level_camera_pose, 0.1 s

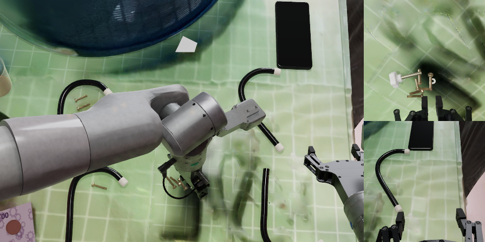R 267 850 298, -6 58 81, 100 2 6, 70. L 12 912 270, 0 100 0, 62 0 -79, 11. Camera 965, 0 92 39, 100 0 0
R567712325494558581600502506070 L503728318500600500562500421011

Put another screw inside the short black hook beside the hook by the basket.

L503728318500600500561500421011
